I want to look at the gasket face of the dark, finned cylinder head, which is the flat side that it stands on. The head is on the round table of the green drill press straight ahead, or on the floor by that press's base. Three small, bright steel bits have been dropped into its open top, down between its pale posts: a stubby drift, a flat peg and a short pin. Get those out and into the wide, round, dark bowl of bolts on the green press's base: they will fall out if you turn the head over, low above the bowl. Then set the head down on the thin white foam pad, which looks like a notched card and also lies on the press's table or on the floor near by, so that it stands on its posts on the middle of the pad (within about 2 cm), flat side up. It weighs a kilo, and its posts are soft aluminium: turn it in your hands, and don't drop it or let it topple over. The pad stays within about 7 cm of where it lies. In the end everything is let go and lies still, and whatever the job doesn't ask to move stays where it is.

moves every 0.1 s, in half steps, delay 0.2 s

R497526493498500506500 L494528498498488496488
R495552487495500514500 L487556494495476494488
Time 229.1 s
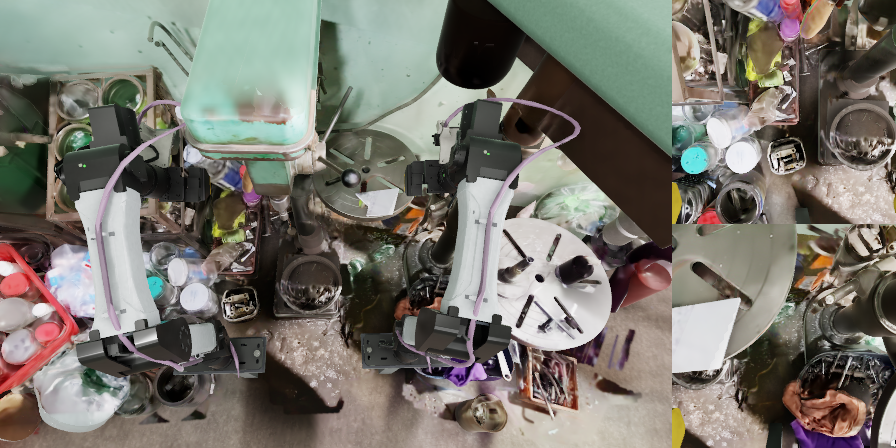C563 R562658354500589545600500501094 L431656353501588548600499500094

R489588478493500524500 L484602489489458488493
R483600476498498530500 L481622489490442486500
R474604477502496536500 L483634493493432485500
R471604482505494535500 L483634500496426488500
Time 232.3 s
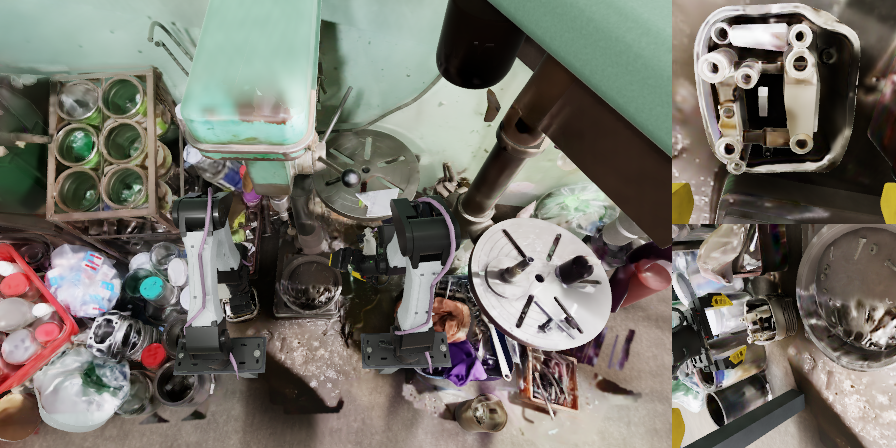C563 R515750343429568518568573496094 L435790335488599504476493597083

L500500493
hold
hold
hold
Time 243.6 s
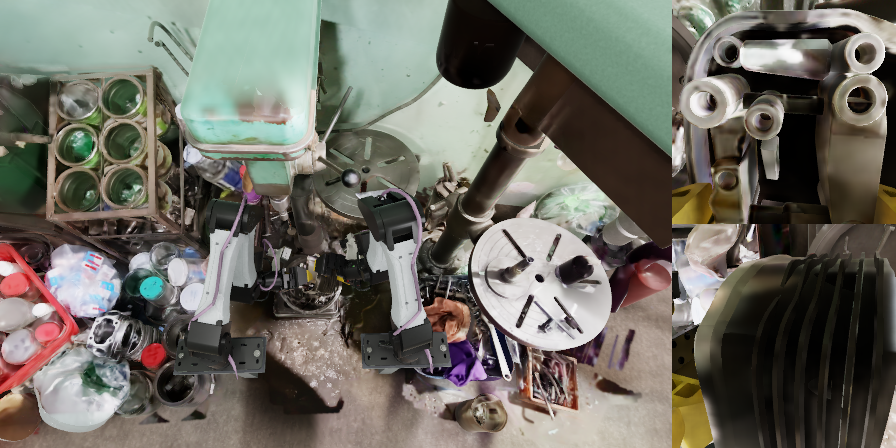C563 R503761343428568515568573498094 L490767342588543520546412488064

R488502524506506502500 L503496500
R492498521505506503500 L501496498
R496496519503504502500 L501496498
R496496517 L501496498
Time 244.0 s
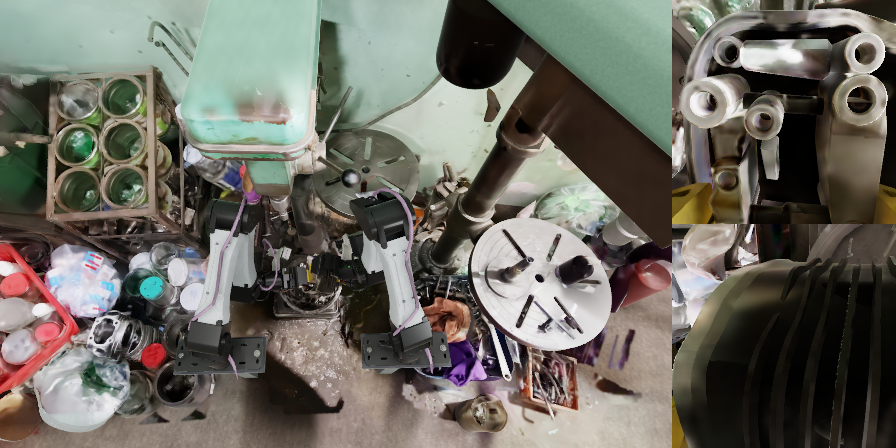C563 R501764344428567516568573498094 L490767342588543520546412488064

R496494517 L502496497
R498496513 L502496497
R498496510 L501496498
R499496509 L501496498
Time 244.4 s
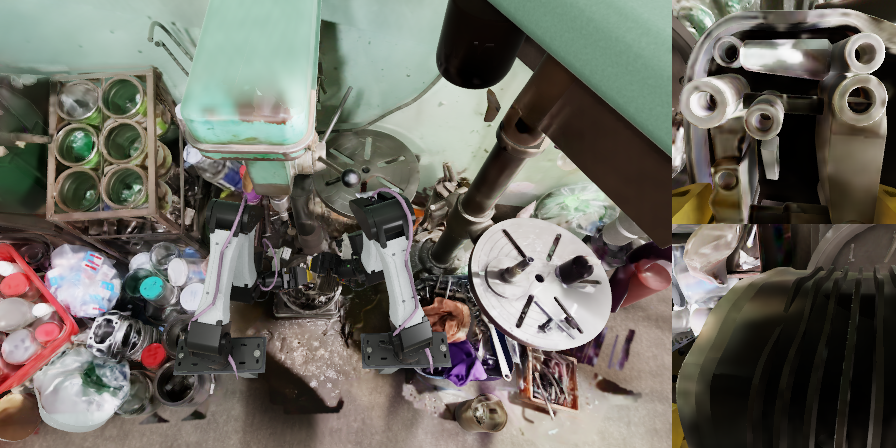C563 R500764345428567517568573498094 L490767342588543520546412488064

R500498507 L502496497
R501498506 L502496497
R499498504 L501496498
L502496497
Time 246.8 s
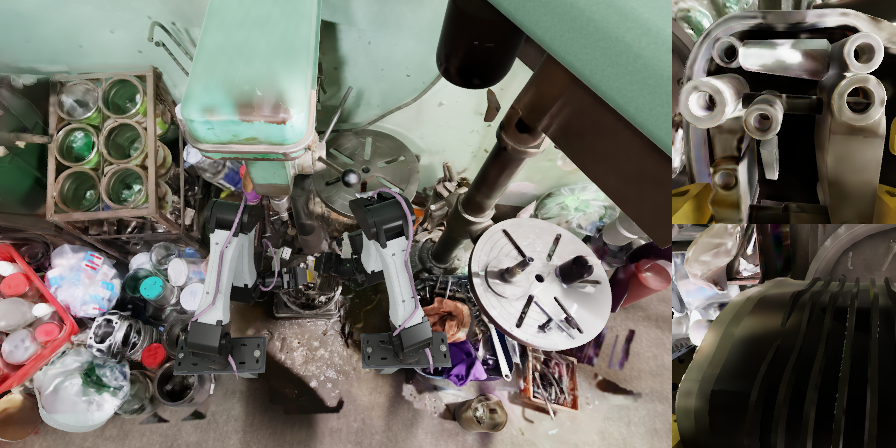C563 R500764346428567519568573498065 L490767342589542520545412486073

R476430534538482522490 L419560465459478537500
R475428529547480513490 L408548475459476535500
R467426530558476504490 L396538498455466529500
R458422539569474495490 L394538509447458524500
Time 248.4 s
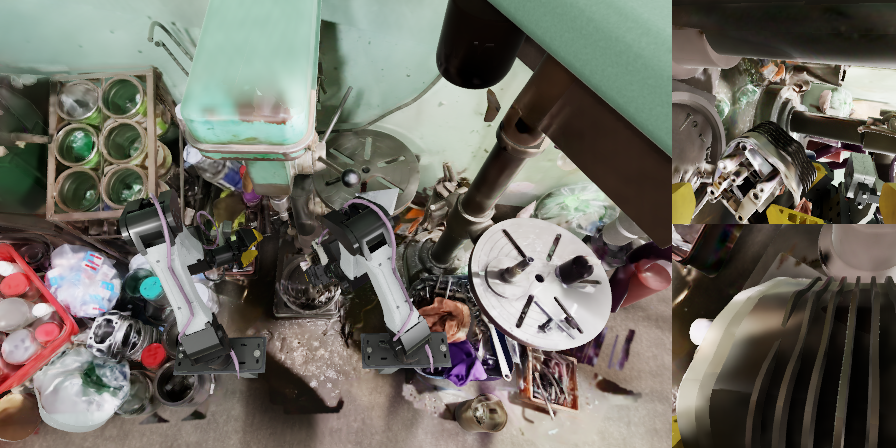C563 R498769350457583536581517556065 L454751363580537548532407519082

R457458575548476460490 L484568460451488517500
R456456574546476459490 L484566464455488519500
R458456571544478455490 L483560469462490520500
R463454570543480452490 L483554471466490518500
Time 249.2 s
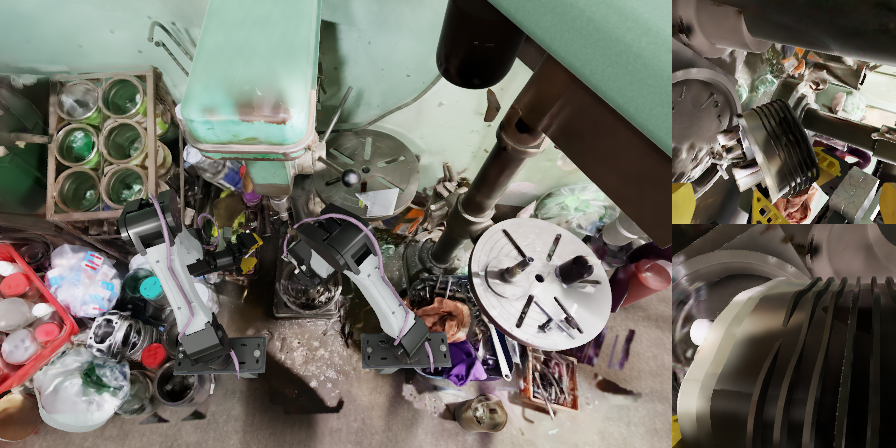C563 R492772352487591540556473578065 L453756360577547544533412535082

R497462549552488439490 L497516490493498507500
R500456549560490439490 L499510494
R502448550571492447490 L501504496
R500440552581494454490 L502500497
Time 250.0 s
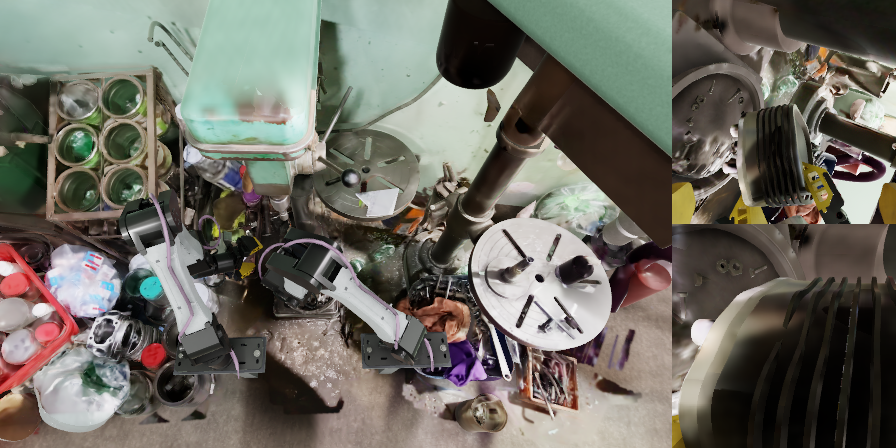C563 R489777348510578562518437576065 L452759358573554542537417541082

R510408546596526516490
R510404541594532527490
R509400536589536540490
R510400531585538552490
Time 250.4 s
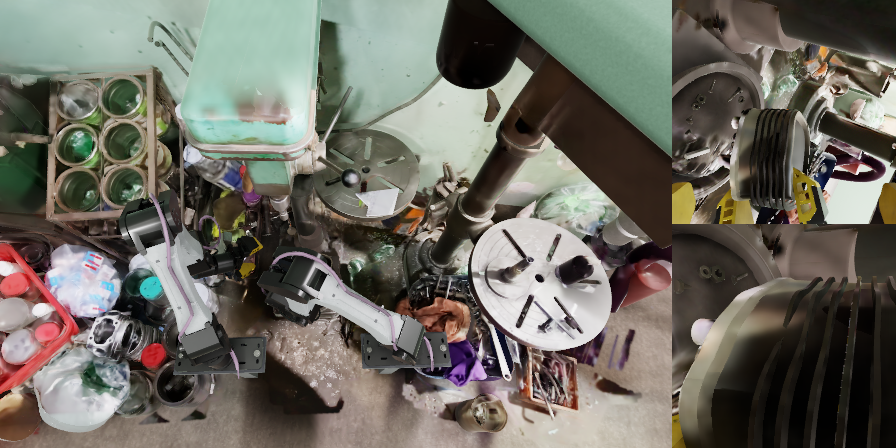C563 R490780347506561579518421559065 L452759358573554542537417542082

R512402525578540559490
R515404520573542566490
R518404520566542563490
R519406518561542560490
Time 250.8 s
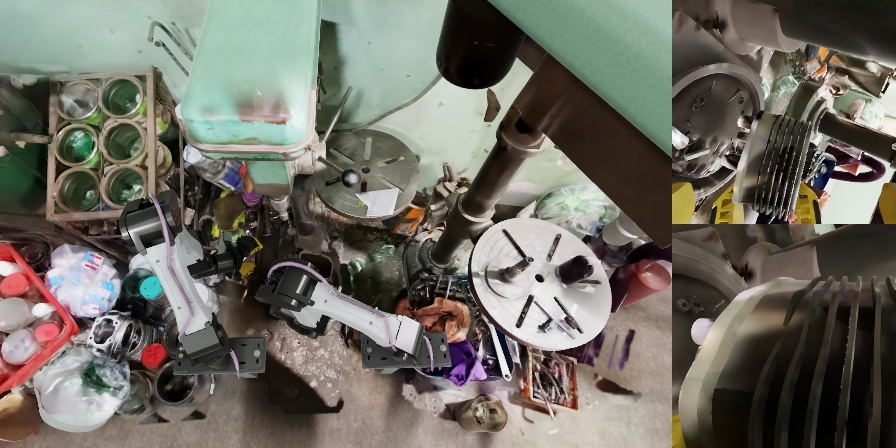C563 R490779346499549587534418546065 L452759358573554542537417541082

R518408523556540546490
R519412525549540534490
R520416527546538525490
R523420526542536520490
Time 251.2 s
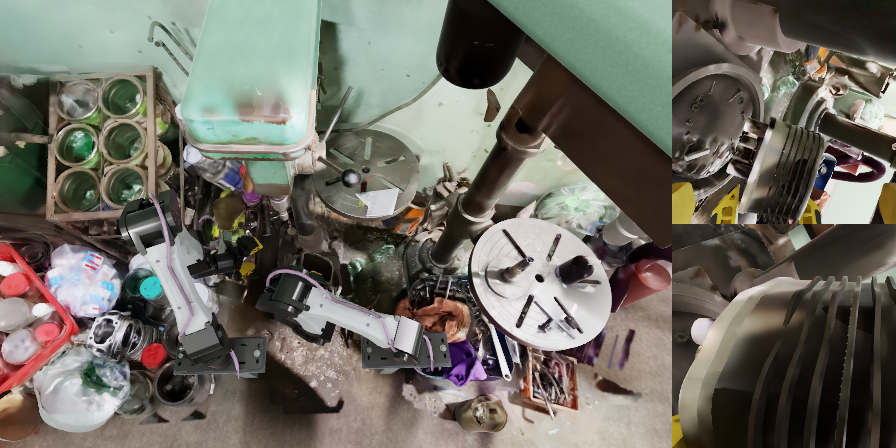C563 R489777345494541591552423538065 L452759358573553542537417541082

R522422525542534517490
R523424523540534516490
R526430523537534514490
R526438518534532511490
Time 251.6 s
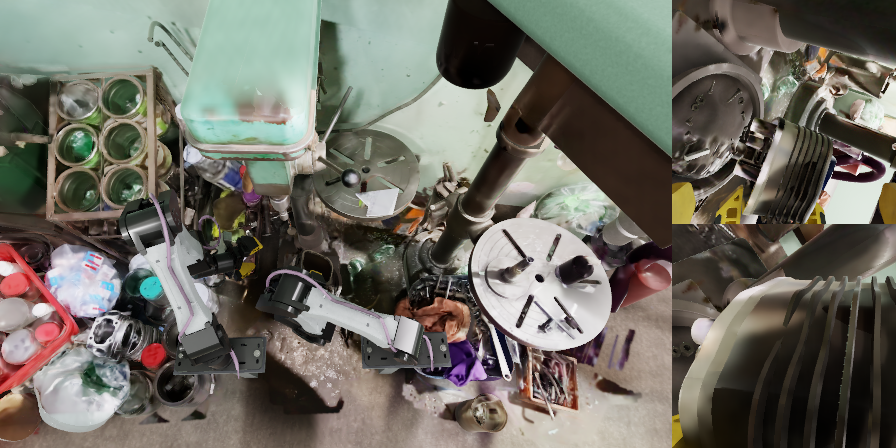C563 R489775345494537593556425534065 L452759358573553542537417541082

R529446515530528506490
R528454512525526503490
R528462510519522501490
R525472506514518498490
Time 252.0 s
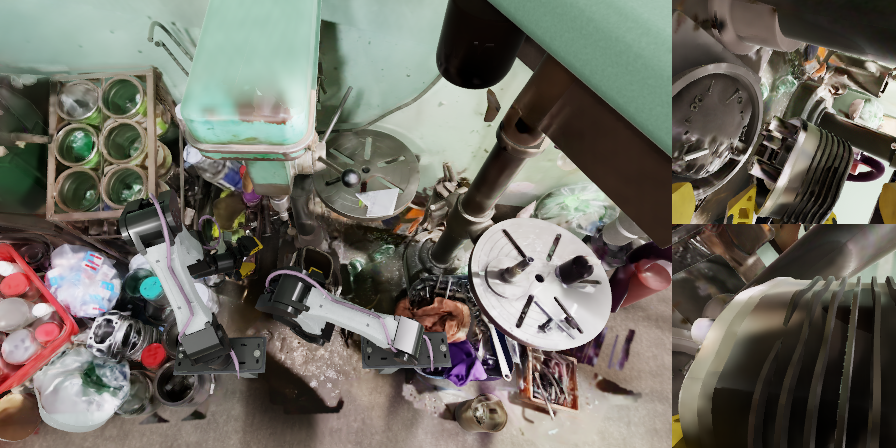C563 R489771347497530595562426525065 L452759358574553542537417541082

R521478505511514495490
R515482503508512496490
R510486502507508497490
R506492502504504498490
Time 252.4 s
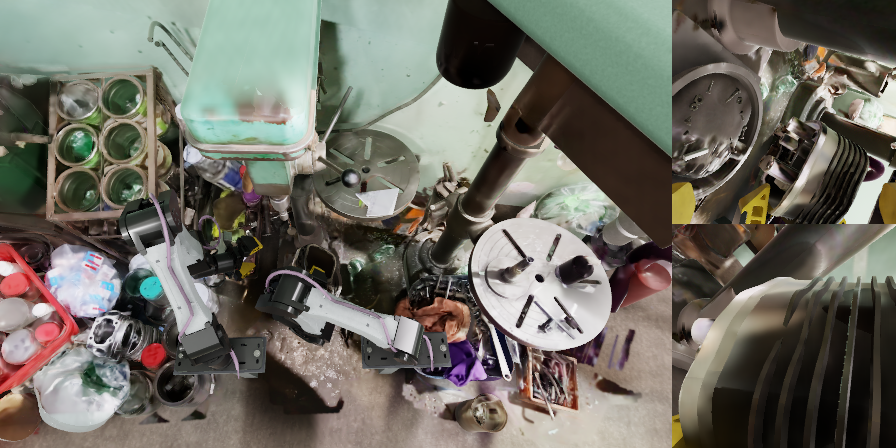C563 R491769348503524597563425517065 L452759358574553542537417541082

R502494501
hold
hold
hold
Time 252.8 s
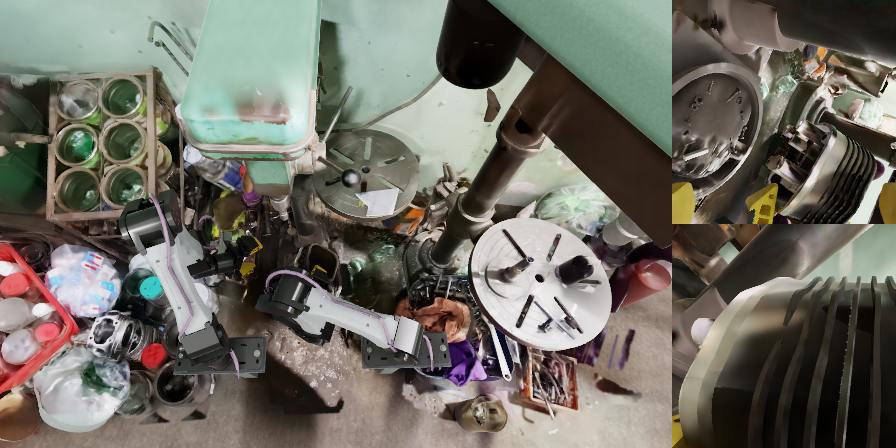C563 R492767348506522597563424513065 L452759358574553542537417541082

hold
hold
hold
hold
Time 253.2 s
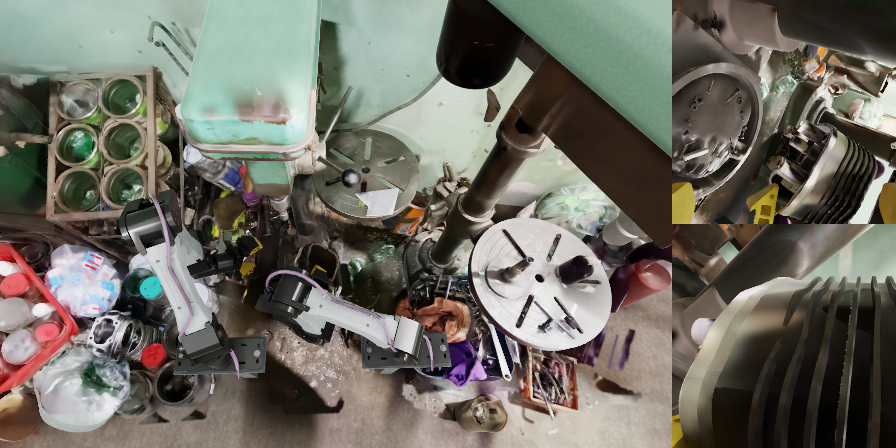C563 R492767348506522597563423513065 L452759358574553542537417541082

hold
R523500502491504491490
R547498503484510484490
R574484506474516477490
R597482507469520471490
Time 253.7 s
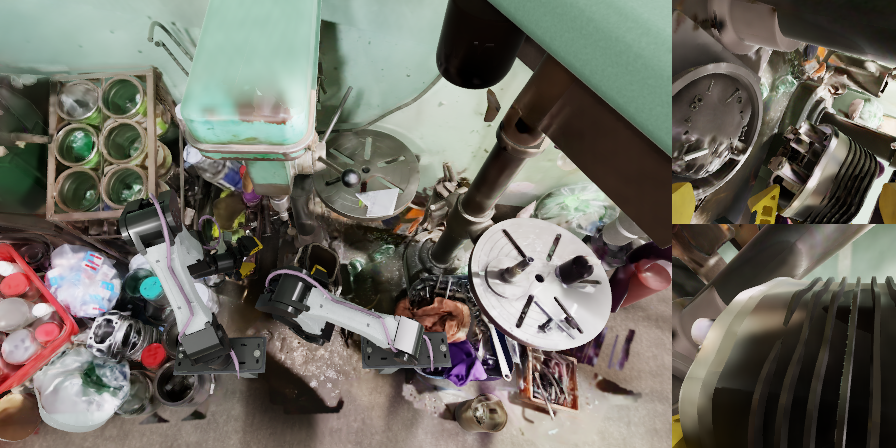C563 R493766348507522597562423514065 L452759358574553542537417541082

R613482503462522466490
R618486495459522464490
R616488484455520463490
R618486475453520462490
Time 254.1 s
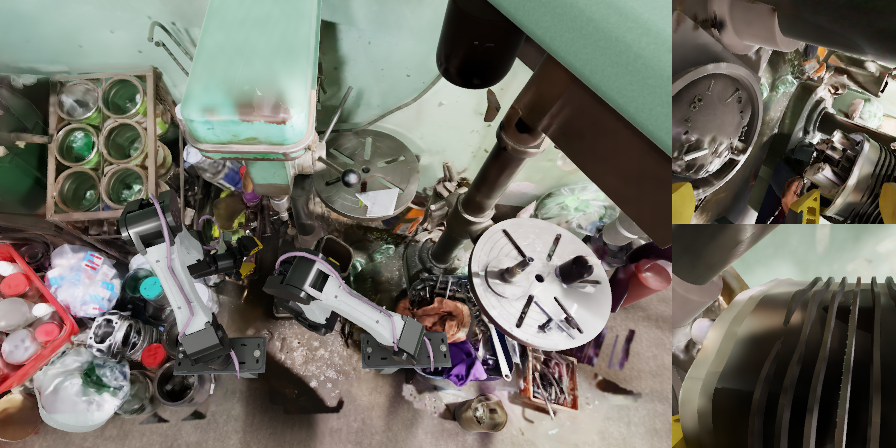C563 R505757350519531593557419515065 L452759358574553542537417541082

R622482466452520461490
R627478457449520457490
R633472449449520457490
R636468442449520454490
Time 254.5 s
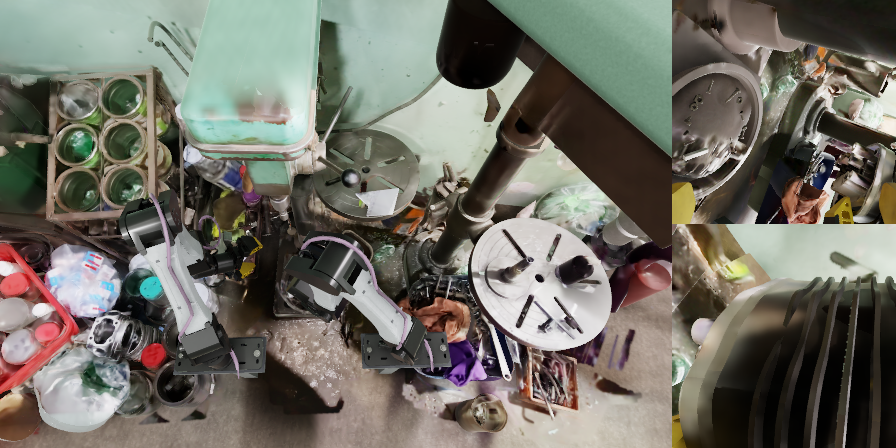C563 R518749350531543585552418523065 L452759358574553542537417541082

R636462434449518454490
R634458430449518454490
R630452430451516456490
R624450431451514456490
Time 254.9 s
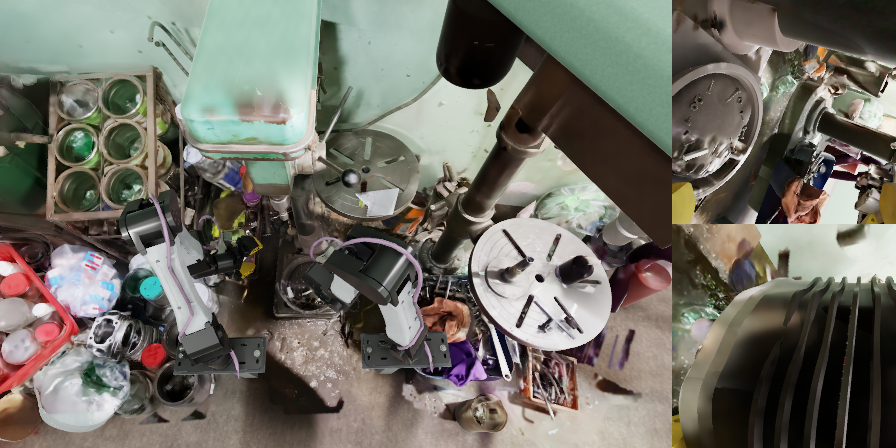C563 R532739346541552575549418530065 L452759358574553542537417541082

R617446431451510456490
R613444430451508456490
R605442430452504457490
R601438429451502458490
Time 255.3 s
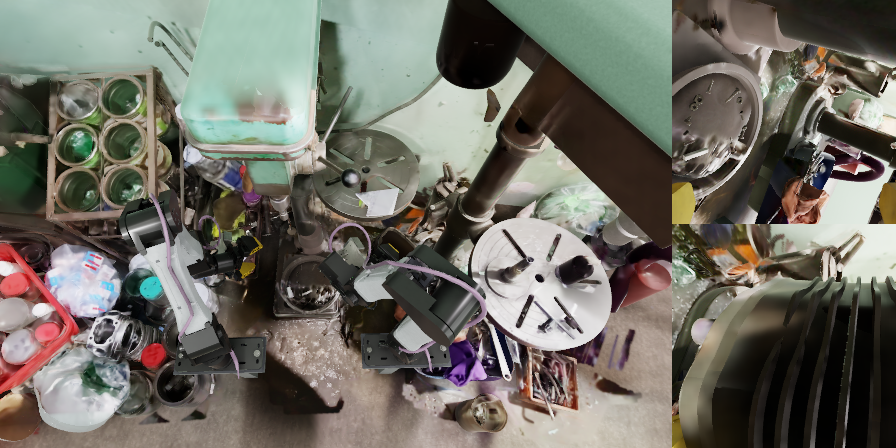C563 R545727342549556567548418533065 L452759358574553542537417541082

R593430433453498460490
R585420438454496461490
R567398449461488465490
R550374464467482470490
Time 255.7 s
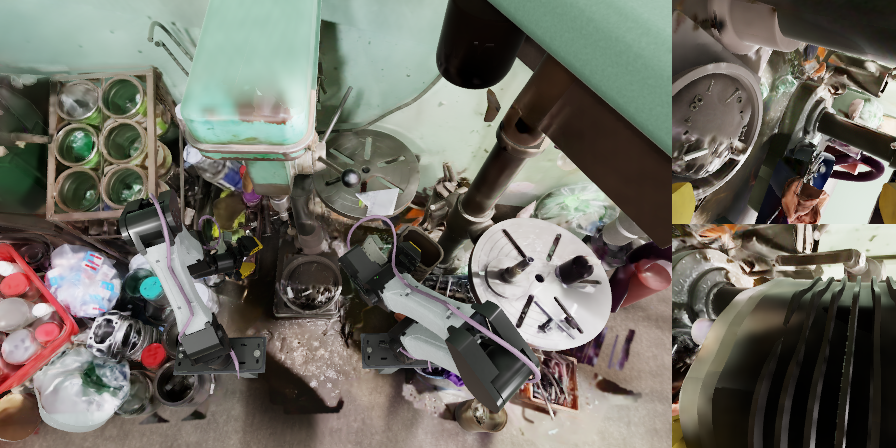C563 R557714336555556562543417536065 L452759358574553542537417541082

R528350481480474476490
R514340490488468479490
R488336506495458482490
R465336522502450487490
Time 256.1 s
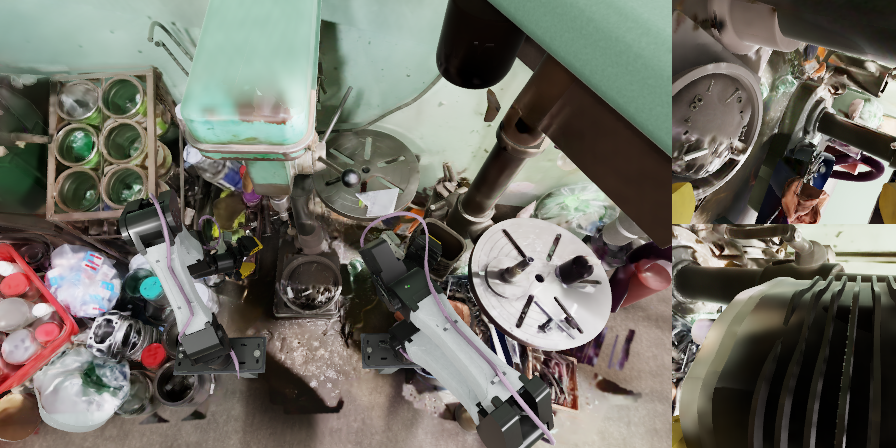C563 R563695333554553566534415540065 L452759358574553542537417541082

R428342550507440493490
R399348571514434498490
R369372596518432505490
R344390615522428510490
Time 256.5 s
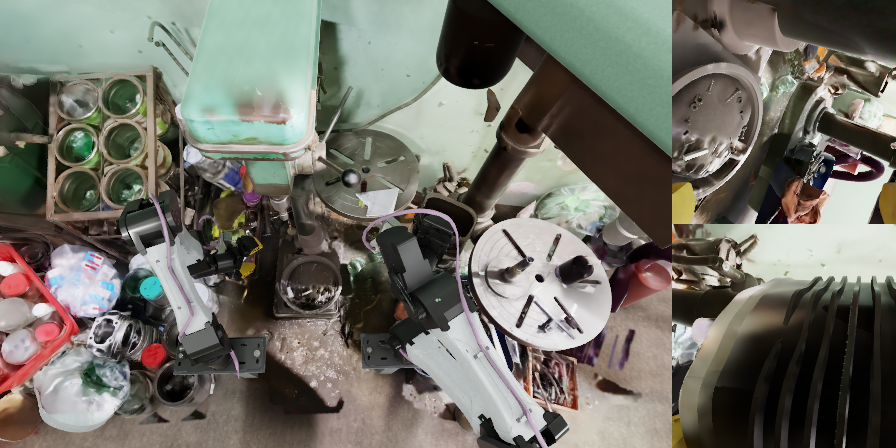C563 R561671335543545578520411541065 L452759358574553542537417541082

R348420616520436514490
R359434607521444519490
R394442585521458522490
R423444568523470523490
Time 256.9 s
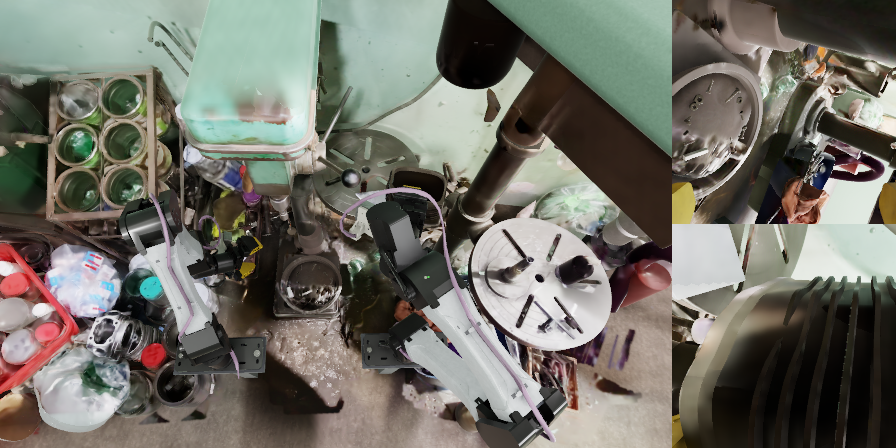C563 R547666348525545586503411546065 L452759358574553542537417541082

R440442551520478524490
R450446540520482524490
R453448536517484524490
R454446534517484524490
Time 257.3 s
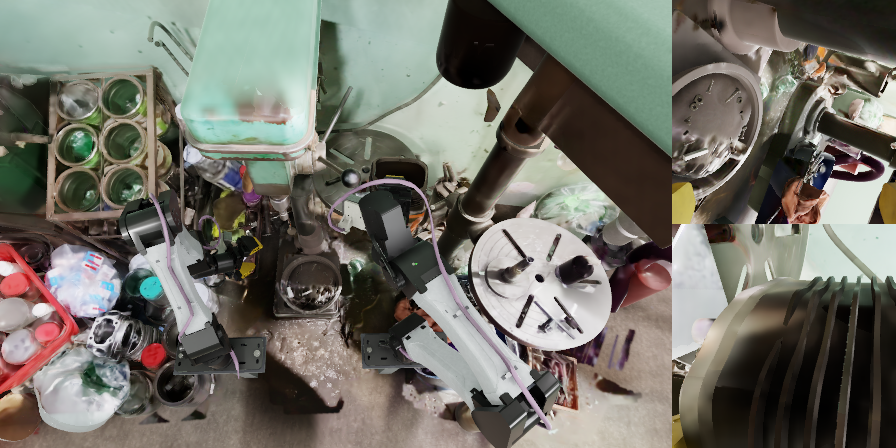C563 R540666353518544588498411545065 L452759358574553542537417541082

R454446534517484524490
R454446534517484524490
R457444531517484524490
R461440524520486524490
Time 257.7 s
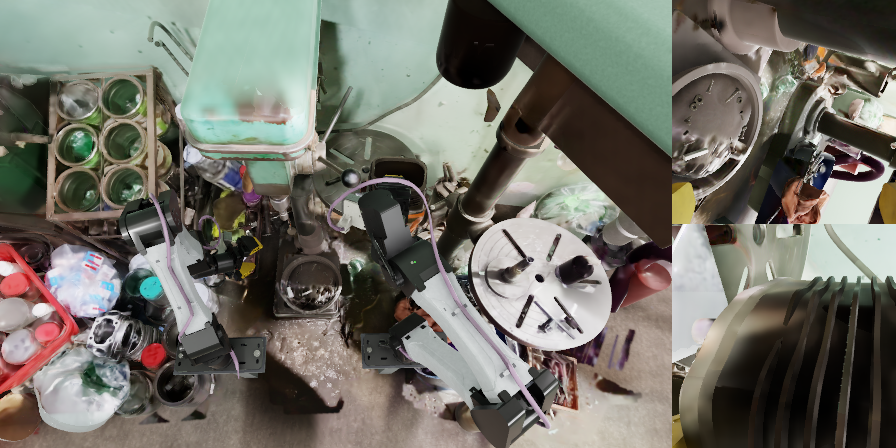C563 R540667354517545588498411546065 L452759358574553542537417541082

R467440519519488521490
R477450516517492517490
R485466511514494512490
R490484508509498509490
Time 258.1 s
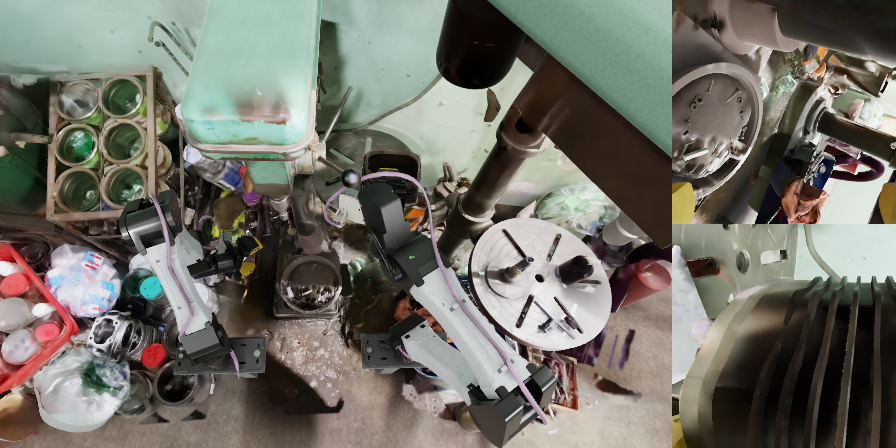C563 R536663357510543590502410543065 L452759358574553542537417541082

R494490505507498505490
R495490504507500505490
R497490505507500505490
R497490505507500505490
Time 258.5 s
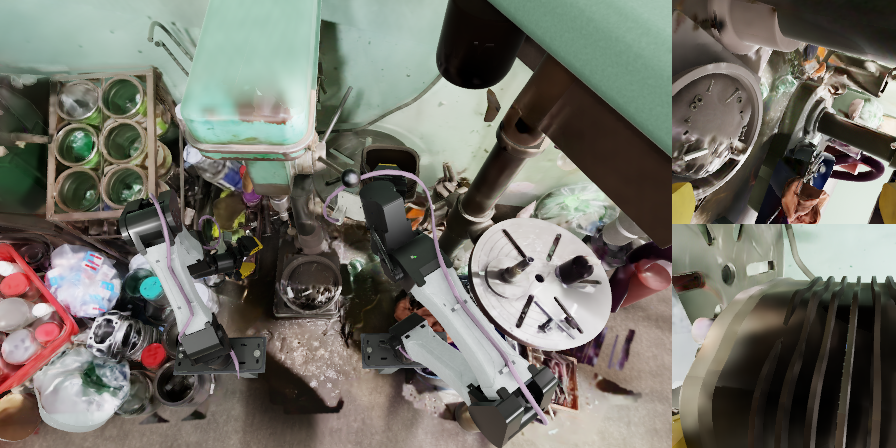C563 R535661357508541591503409541065 L452759358574553542537417541082

R497490505507500505490
R497490505507500505490
R497490505507500505490
R497490505507500505490
R497490505507500505490
R497490505507500505490
R493500507511500505490
R489512509516500509490
R490528508516500509490
R493534507513502506490
R493528507513502506490
R493520510514502508490
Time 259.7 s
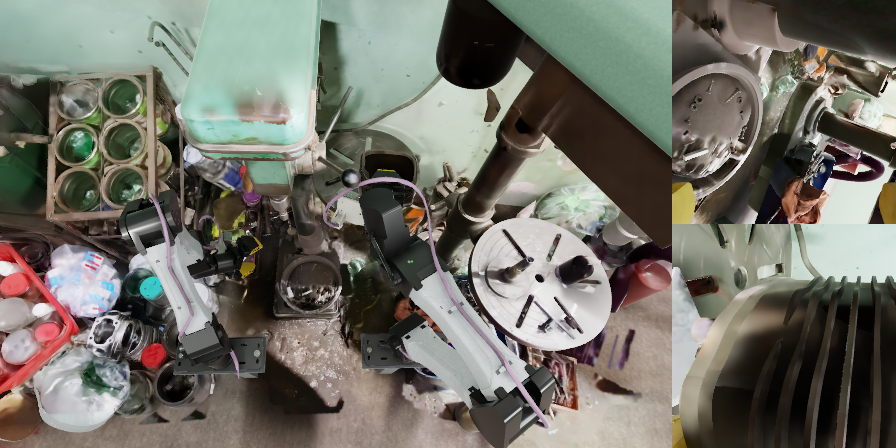C563 R535667357507541591504409540065 L452759358574553542537417541082

R495510511518502510490
R496504509518504510490
R496498509516504509490
R496494509516504509490
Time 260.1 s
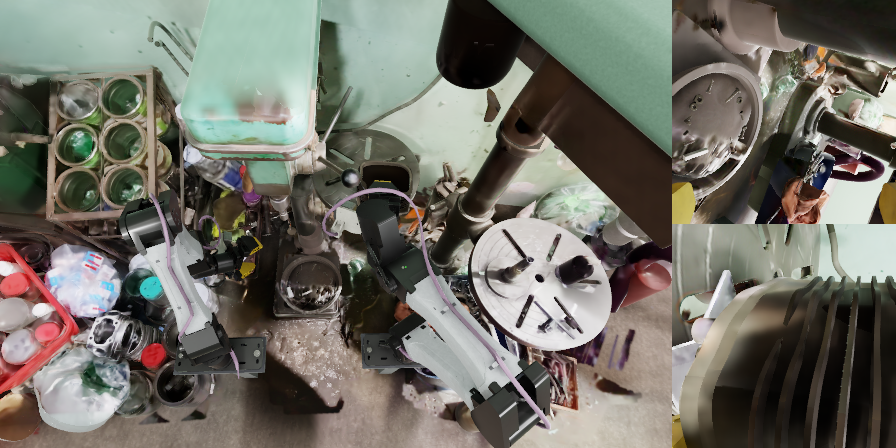C563 R535675357507542591503409541065 L452759358574553542537417541082

R498502506511502505490
R499518502504502501490
R502540494493500495528
R502566487482498490528
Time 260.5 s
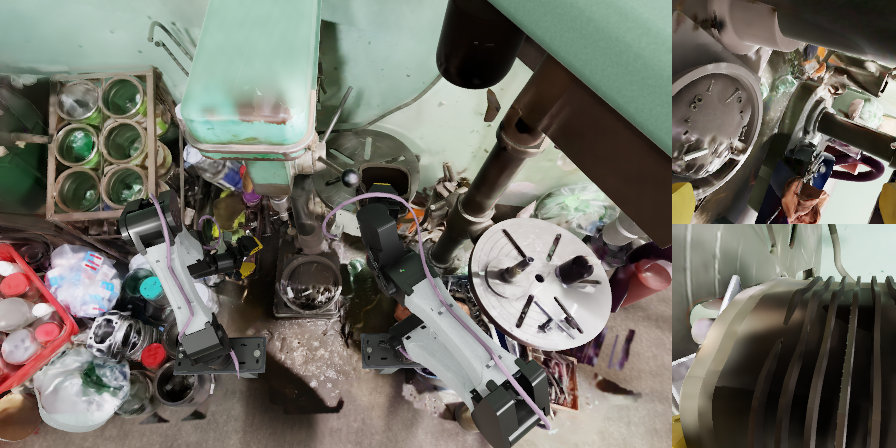C563 R534677357506539592505408539065 L452759358574553542537417541082

R504592476470496484524
R508640461448492473500
R509660452439490469500
R512670445432490465500
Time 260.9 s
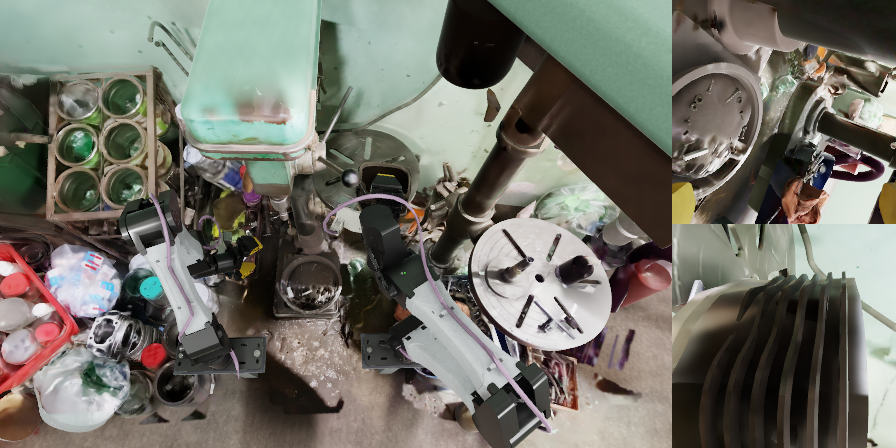C563 R535674358507533594509406532092 L452759358574553542537417541082

R513660443434490466500
R513652443435490467500
R514644434438490466500
R513636426440492468500
